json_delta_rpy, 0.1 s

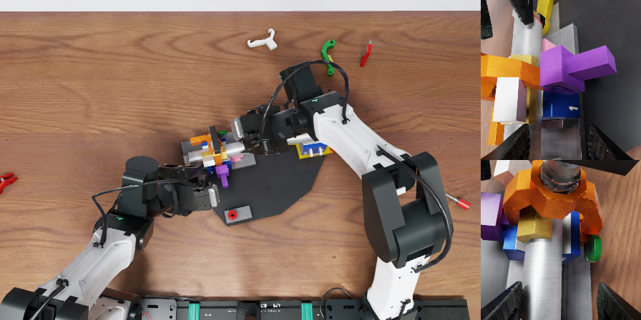R 368 15 89, -1 74 -67, 95 22 23, 50. L 288 111 76, 56 -57 -60, -79 -15 -59, 40. Camera 41 24 908, 32 0 -95, 0 -100 0

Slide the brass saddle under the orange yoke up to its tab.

{"right": {"position": {"x": -0.2, "y": 0.0, "z": -0.5}}}
